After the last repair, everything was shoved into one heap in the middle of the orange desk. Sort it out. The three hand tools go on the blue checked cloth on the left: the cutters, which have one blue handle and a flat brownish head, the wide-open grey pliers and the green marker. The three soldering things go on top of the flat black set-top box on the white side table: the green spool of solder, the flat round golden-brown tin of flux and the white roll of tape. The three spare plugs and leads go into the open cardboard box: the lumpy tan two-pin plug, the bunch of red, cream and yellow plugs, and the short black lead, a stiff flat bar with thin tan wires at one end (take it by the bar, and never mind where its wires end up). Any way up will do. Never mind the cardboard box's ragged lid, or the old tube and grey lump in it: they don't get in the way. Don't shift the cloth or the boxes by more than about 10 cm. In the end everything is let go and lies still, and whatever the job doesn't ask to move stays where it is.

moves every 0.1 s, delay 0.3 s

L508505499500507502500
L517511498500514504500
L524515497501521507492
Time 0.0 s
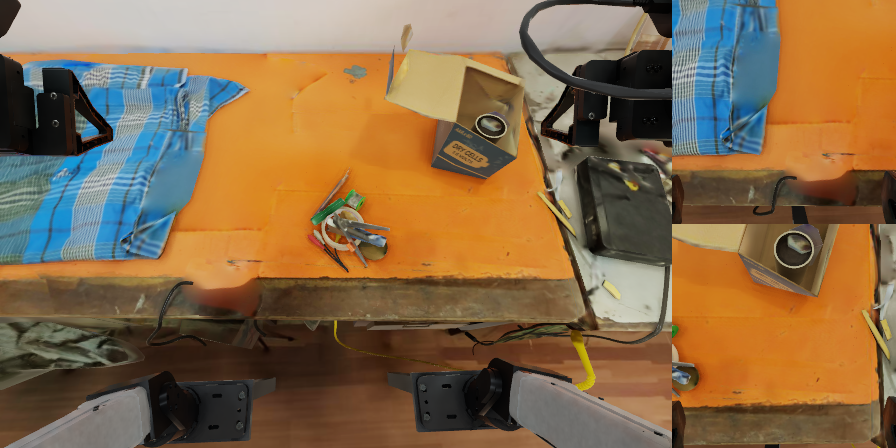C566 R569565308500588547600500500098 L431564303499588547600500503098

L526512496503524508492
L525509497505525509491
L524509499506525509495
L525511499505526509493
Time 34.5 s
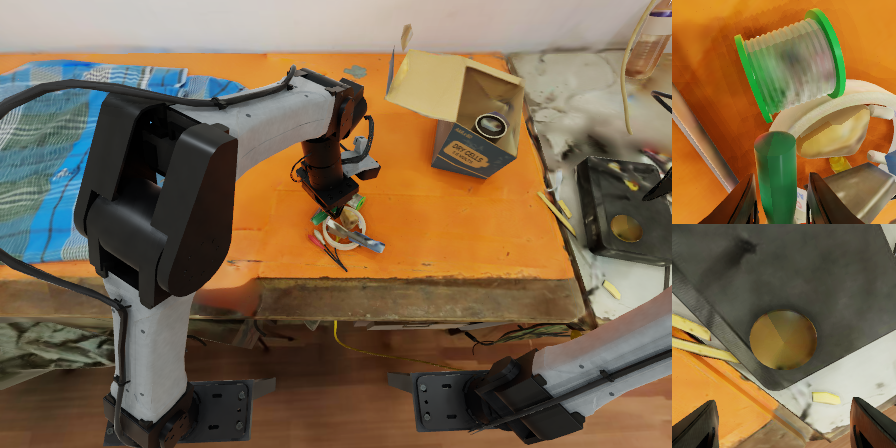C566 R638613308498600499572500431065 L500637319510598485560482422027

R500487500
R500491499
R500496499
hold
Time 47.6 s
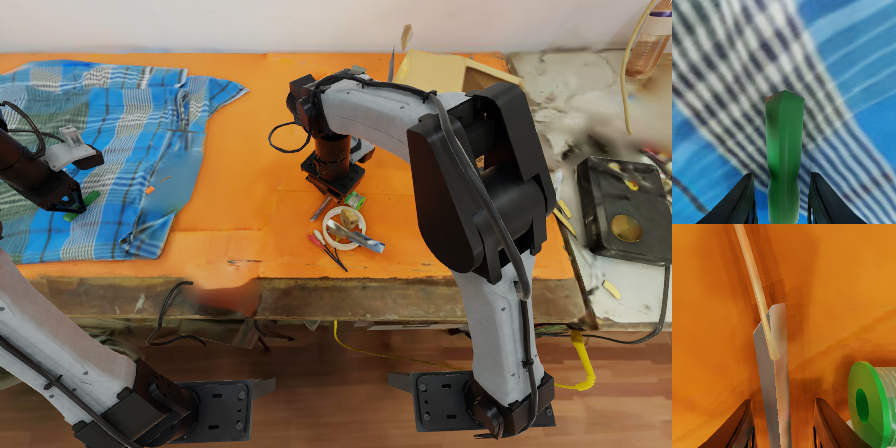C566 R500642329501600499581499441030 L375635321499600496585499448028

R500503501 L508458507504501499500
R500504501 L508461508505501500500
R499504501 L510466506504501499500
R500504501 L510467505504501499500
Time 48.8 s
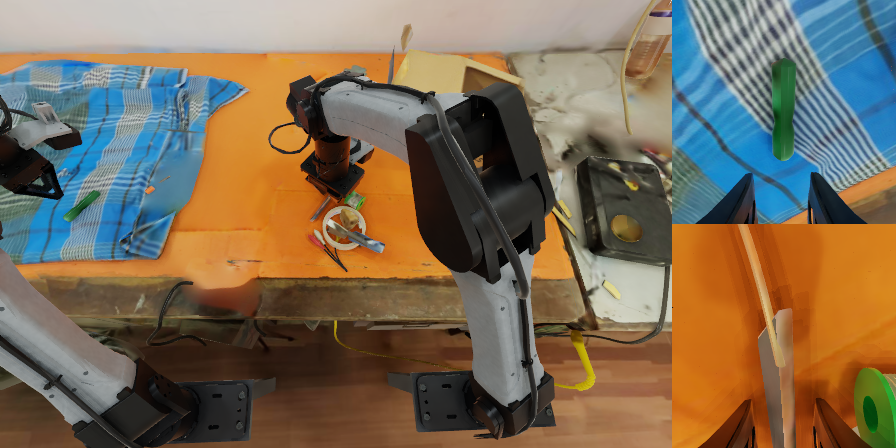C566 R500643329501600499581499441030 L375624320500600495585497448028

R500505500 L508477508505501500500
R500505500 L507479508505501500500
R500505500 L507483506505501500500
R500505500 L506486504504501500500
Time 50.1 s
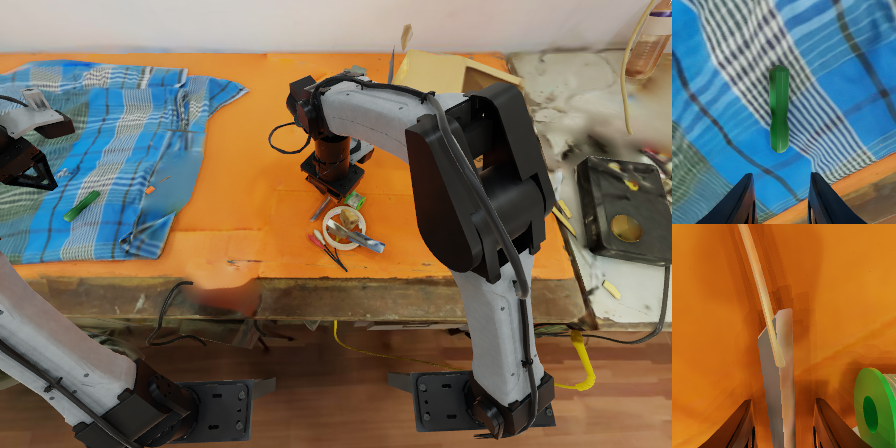C566 R500643329501600499581499441030 L377618321501600498585498447028

R501505499500498500486
R501505499500498500486
R501495499
R501486499
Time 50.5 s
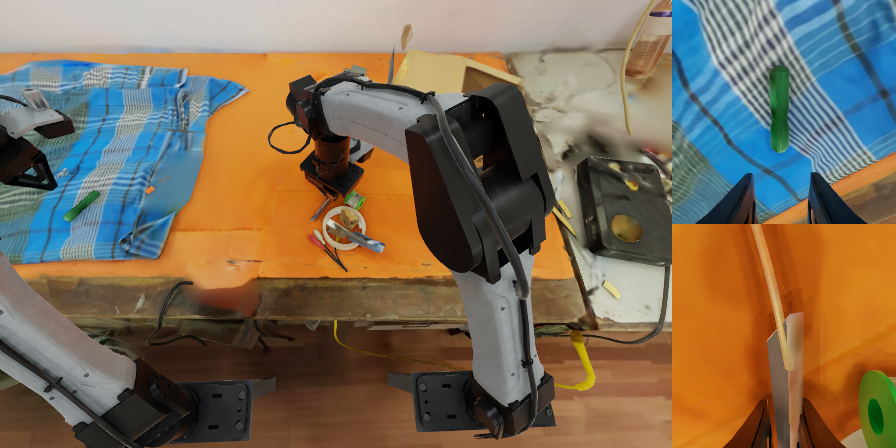C566 R500643330500600500581500442016 L377617321501600499585499447028

R501468499
R501450499
R499435502
R499426502
R501440499
R504457495
R505471493
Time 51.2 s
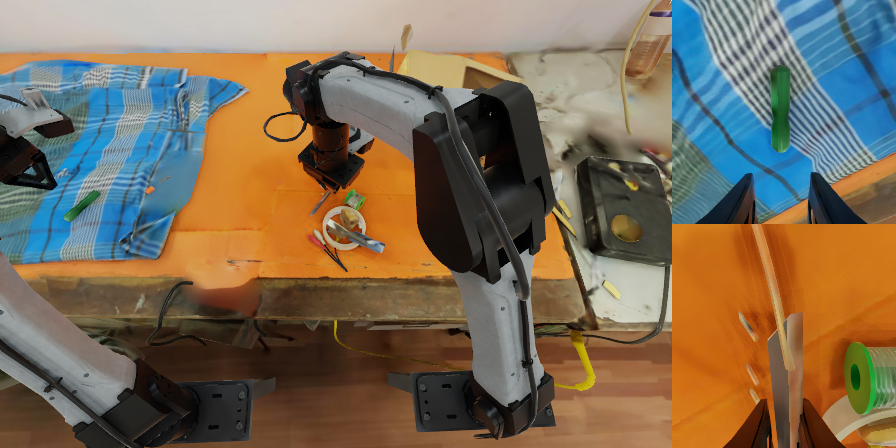C566 R499634331501600498582498442016 L377617321501600499585499447028

R503476495
R501476499502499502490
R500476500503499502490
R499477502503499503490
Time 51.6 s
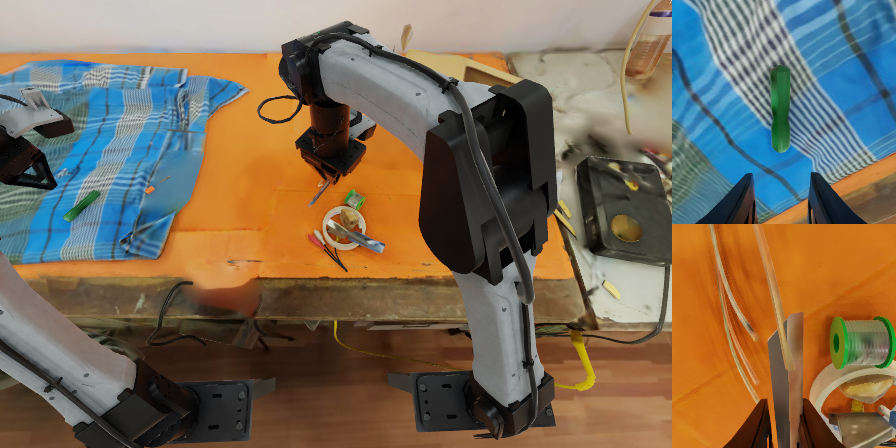C566 R500627330502600497582496442016 L377617322501600499585499447028

R499481502503499503490
R499489502
hold
R500505500
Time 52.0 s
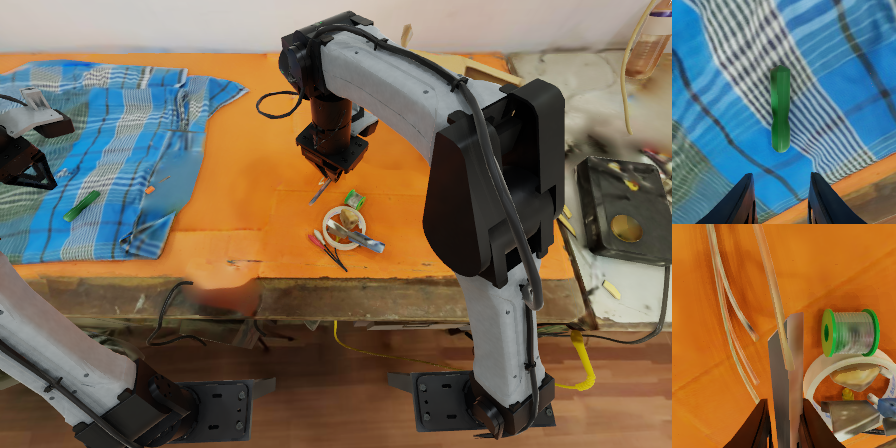C566 R500622330501600499582499443016 L377617322501600499585499447028

R500506500
R500505500
R500505500
R499505500
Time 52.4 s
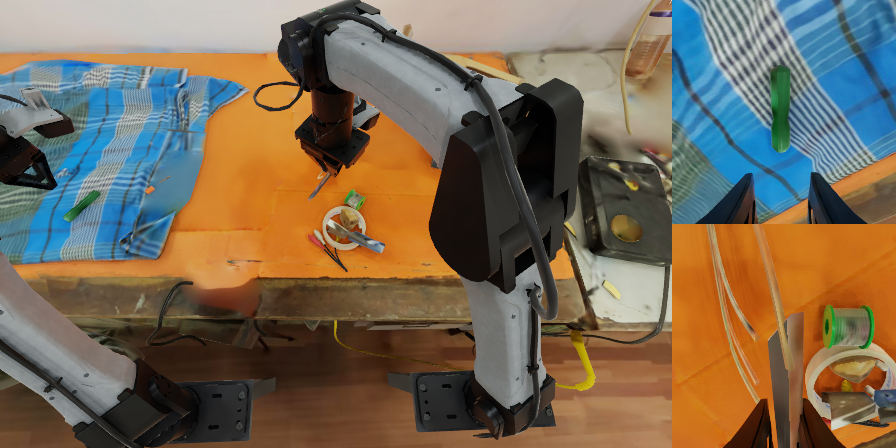C566 R500620330500600500583500444016 L377617322501600499585499447028

R499505500
R500505500
R500505500
R500505500
R500505500
R500505500
R501505500
R501504499
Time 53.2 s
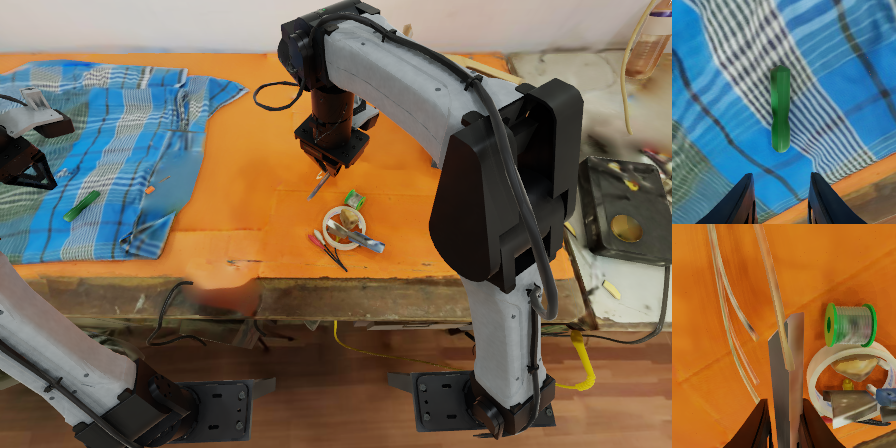C566 R500620330499600500583500444015 L377617321501600499585499447028

R501503499
R500502499
hold
R509493503501499499490 L511499498500503500500
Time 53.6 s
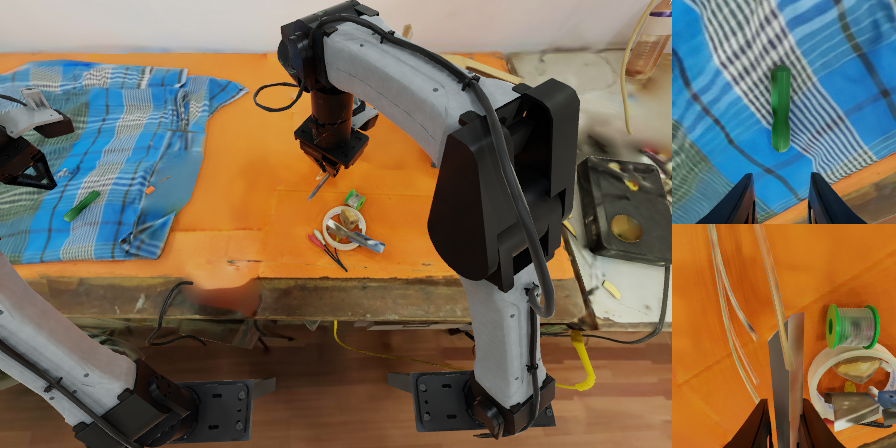C566 R499621330499600499583500444015 L377617321501600499585499447028

R518485506502498498490 L523498496500507500500
R527475509504497498490 L537496494500511500500
R533466512506497497490 L543485494502513501500
R535457514508496497490 L542476496505514503500
R534448514511495498490 L540475496506514503500
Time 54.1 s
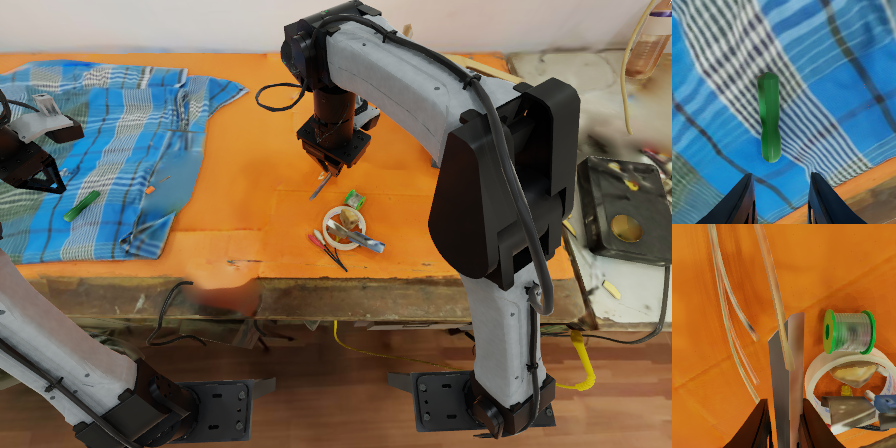C566 R503621331500600498583499444015 L383622320503600494582494443028

R534443515513494499490 L540480494505514502500
R536443515513493499490 L541485493504514501500
R538447516513493499490 L542487493503514501500
R539452516512494498490 L543487492503514501500
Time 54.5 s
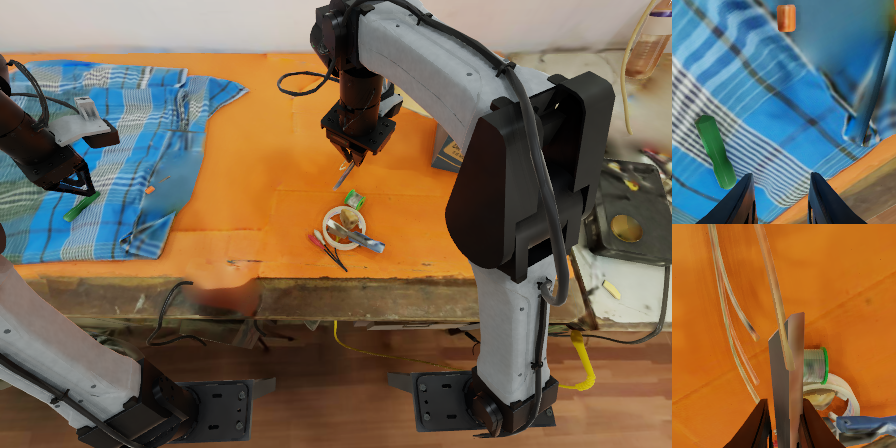C566 R512617335503600500584498446015 L395618319502600496574496433028

R540455515511494497490 L542486492504514501500
R539456515511493497490 L542486491504514501500
R540457515511493497490 L541487491504514501500
R541458515511493497490 L542488491503513500500
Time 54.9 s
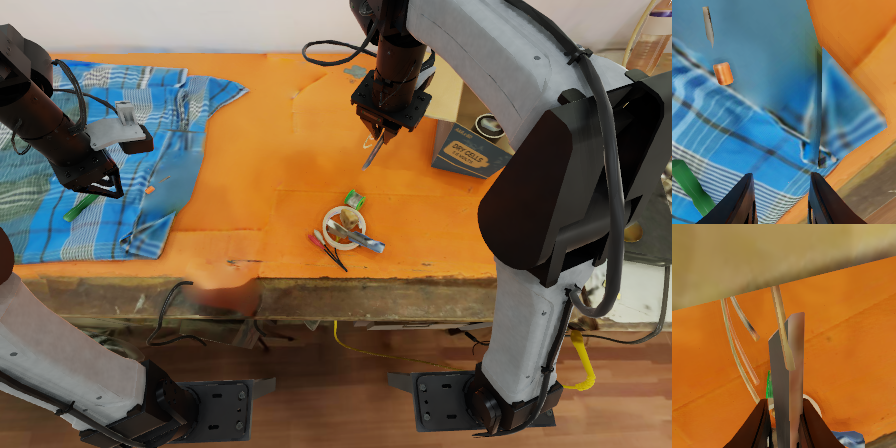C566 R523608340503600507586501449015 L409617318501600496563496422028

R542460515511493496490 L542489490503513500505
R542461516512493496490 L542490490502513500505
R542465515511493496490 L542490489502513500500
R542466516511493496490 L542490489502513500500
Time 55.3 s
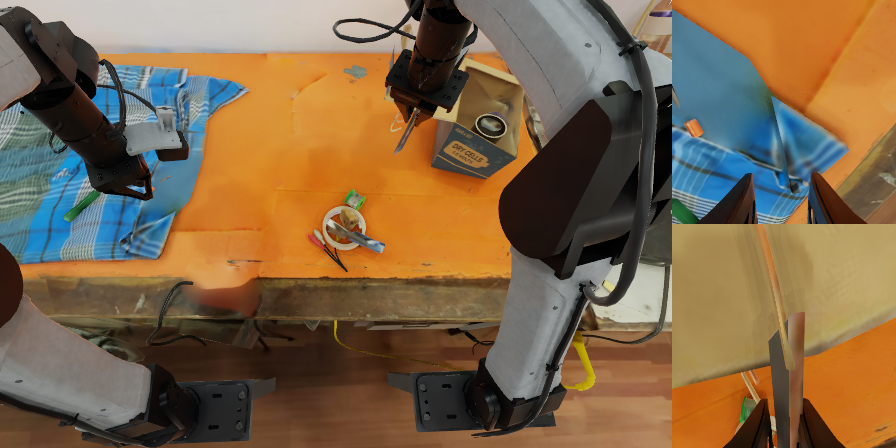C566 R538602346505599513588502453015 L425615317500600497548497412030

R542468518512493496490 L541491488502512500500
R541471519511493496490 L541491487502511500500
R541478518510493496490 L540492487502511500500
R540481521510493496490 L540492487502511499500
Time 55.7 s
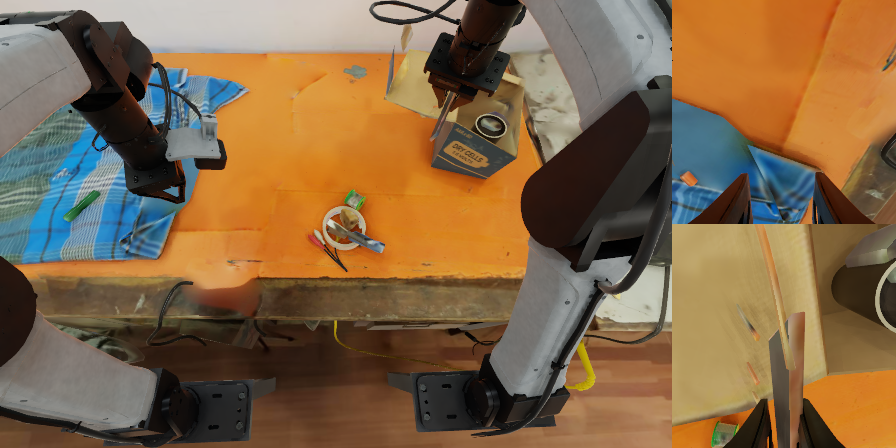C566 R550598350507598517590502456015 L438614315500600497534497406032

R538494521508493496490 L539492488502510499500
R536503523508493496490 L539493488502510499500
R528516521505494497490 L540493488502510499500
R521526518503495499490 L540493488502510499500
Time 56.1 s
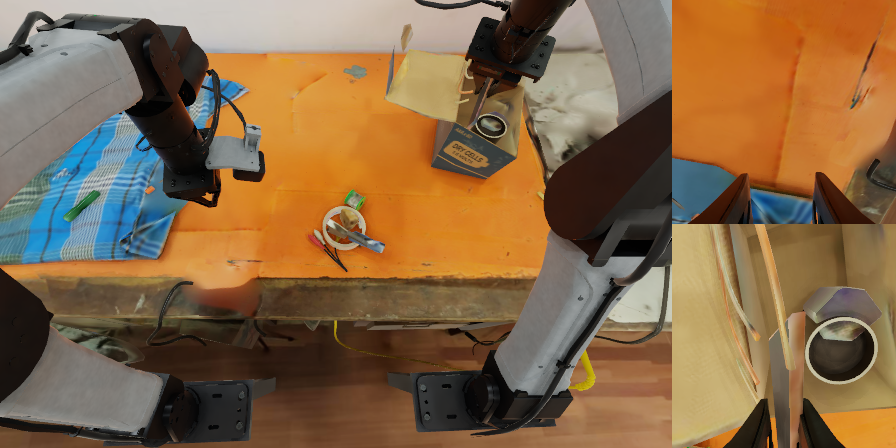C566 R564595354509597523592501460015 L453614313499600497519498402032

R512535515502496500490 L540493489502510499500
R505539513502497500490 L540492491502510499500
R500538512503497500490 L540493493502510499500
R499537512504498500490 L540495493501510499500
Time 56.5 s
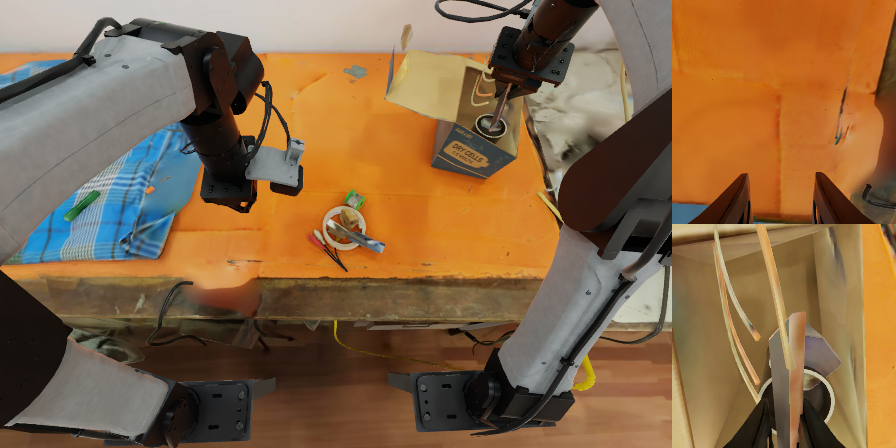C566 R574601357510597523593499463015 L467614311499600498504498400032

R500540510503499500491 L540498492499510500500
R500548509502499500491 L539500491498511500500
R500551509502500500491 L539499491499511500505
R500553510503500500490 L538499489498511501505
